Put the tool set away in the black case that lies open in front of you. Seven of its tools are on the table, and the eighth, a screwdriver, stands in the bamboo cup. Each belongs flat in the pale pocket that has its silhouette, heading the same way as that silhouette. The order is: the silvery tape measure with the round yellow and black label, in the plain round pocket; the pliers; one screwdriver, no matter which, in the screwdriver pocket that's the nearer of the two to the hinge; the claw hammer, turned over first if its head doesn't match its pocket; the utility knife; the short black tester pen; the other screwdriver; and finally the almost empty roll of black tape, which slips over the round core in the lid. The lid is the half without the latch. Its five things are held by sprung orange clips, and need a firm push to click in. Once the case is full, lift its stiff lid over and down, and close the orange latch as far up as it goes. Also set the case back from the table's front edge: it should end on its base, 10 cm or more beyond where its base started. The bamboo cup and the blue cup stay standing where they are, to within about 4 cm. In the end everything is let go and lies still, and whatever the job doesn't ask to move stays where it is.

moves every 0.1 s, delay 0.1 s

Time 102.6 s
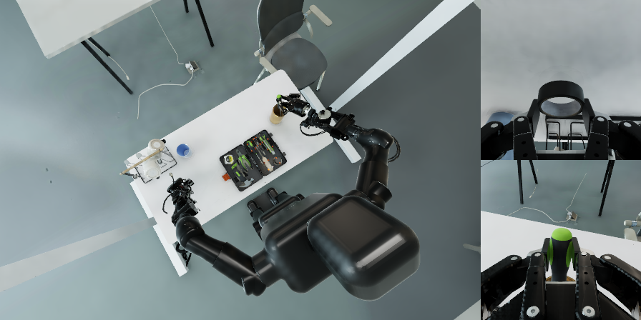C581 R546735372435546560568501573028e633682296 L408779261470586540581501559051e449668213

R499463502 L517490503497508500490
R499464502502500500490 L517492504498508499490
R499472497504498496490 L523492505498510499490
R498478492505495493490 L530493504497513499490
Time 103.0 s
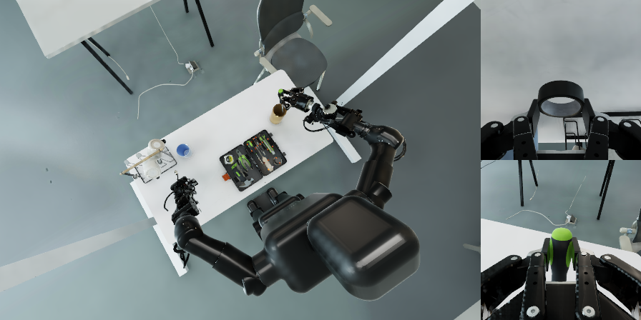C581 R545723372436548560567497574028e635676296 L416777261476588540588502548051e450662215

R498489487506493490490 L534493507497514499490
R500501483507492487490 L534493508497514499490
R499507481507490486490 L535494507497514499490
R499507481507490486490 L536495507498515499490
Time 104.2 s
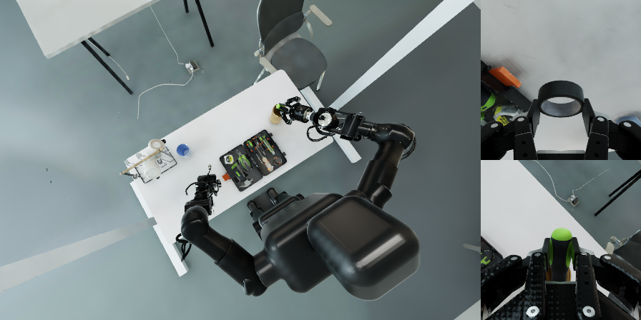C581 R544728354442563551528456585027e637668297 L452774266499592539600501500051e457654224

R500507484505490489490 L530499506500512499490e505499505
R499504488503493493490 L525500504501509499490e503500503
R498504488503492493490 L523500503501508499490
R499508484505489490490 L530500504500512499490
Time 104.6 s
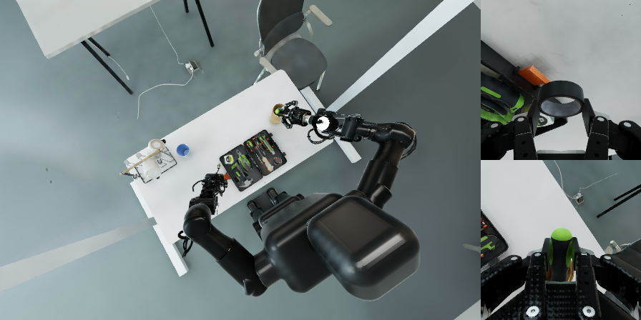C581 R544731348445568548511449585027e636666297 L462774268506592539599499486051e460654226

R498505487504492493490 L524500504500509500490
R497505487503492493490 L525500505501509499490
R498507483504489490490 L531500504502512499490
R497505487503492493490 L525499504501509499490
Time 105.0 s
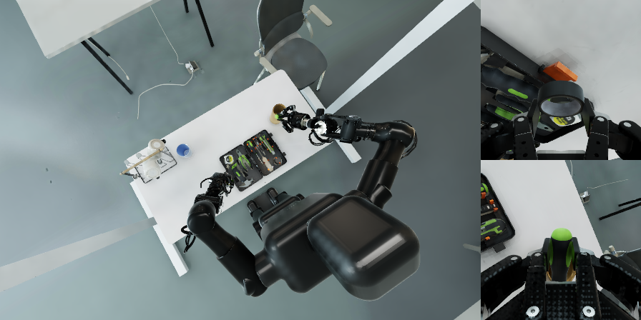C581 R544735342448573544491444582027e634664298 L474774269514591539595498470051e463654229

R497504487503491494490e493490504 L525500504501509499490
R498508483504488491490e492488504 L531500505502512499490
R497502488504491494490 L525500504502509499490
R496503487503491494490 L524500504502509500490e502503502
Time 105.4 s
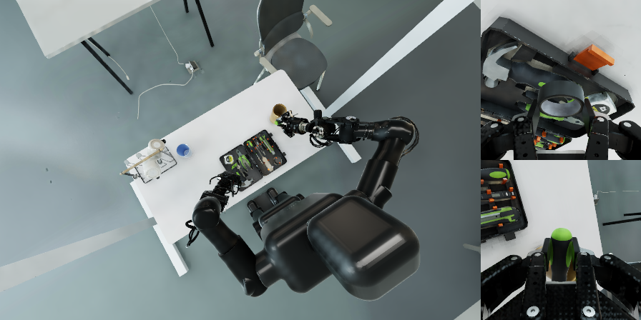C581 R543737337449576541475442577027e632662300 L485775271521590538591497458051e466655232

R498508483504488491490 L530500505503512499490e503505503
R497505487503491494490 L524501502501508498490
R498506487502490494490 L524502502501508499490
R499510483503487491490 L531502505503511499490
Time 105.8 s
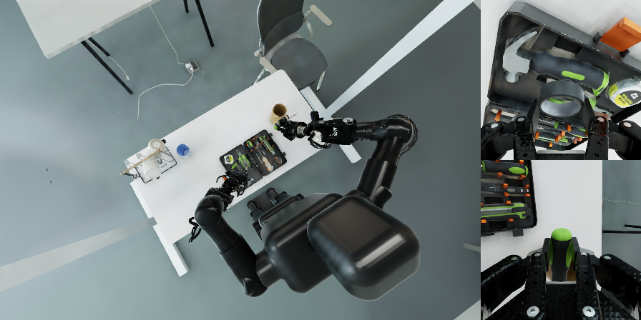C581 R543740331453580538458442570027e629660301 L495775272527589537584498445051e468657234

R497506487502491494490e489492504 L524501504503508499490e499507500
R496507486502490494490e487491504 L522504504502507499490e497511499
R497509483504486492490 L525506506503507499490
R496513478504483491490 L528509506503508499490
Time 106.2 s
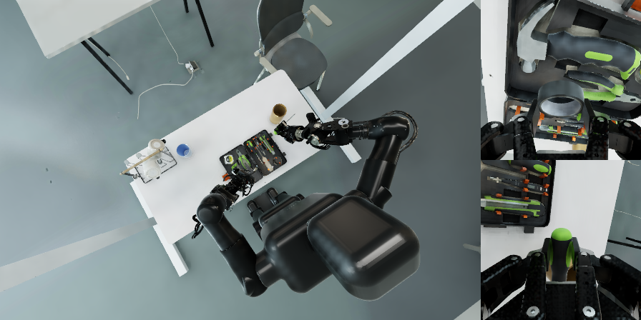C581 R543744325456584533440445559027e624658302 L506776275533587538576499435051e470660235

R496514478503483490490 L527512505502507499490
R497515478502483491490 L520515504501505500490e499523499
R496514479503483492490 L516516503501504499490e494525495
R498515479503483491490 L504516501
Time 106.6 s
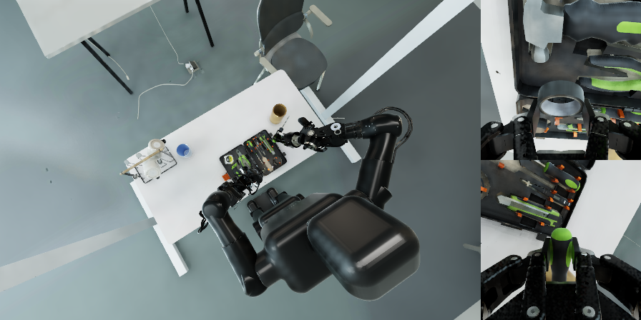C581 R542751316461588527421453539027e618657304 L516781277537585537570501428051e472667237

R497515478502483492490 L500516499
R497515479502483492490 L501509499
R498515479502482492490e472494502 L501504499e491509493
R497515479501482493490e471493501 Le489508491
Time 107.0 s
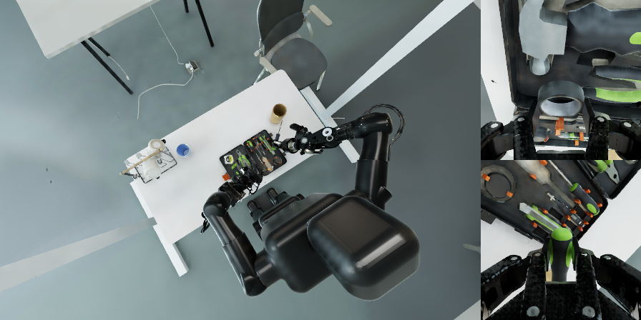C581 R542758307466592519409463517027e609657305 L517785277538585536569500428051e471672235

R496514480501482493490 L496501500
R496514480502482493490 L496501499
R498515479501481493490
R498516479500481494490
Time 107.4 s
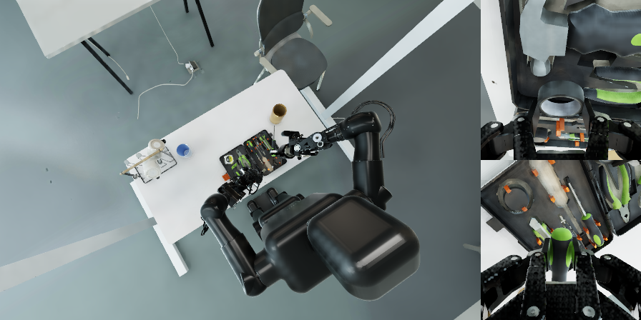C581 R541764299471595512404472491027e598656305 L516785276537585537570500429051e469674233

R498516480500482494490e470499495 Le491506492
R498516479500482494490e468499494 Le490507491
R496514479501481495490 L498501499
R497515480500482496490
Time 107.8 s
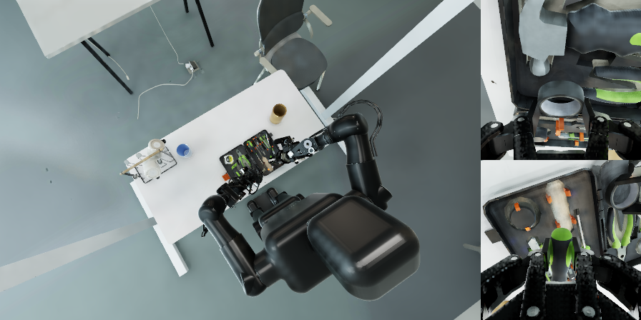C581 R540770290477597505408480466027e588657304 L515785276537585537570500429051e467675232

R499516482499484496490
R500511489499490497490
R500511493500494499490e486503495 Le492507492
R499512495500496499490e487505495 Le492507492
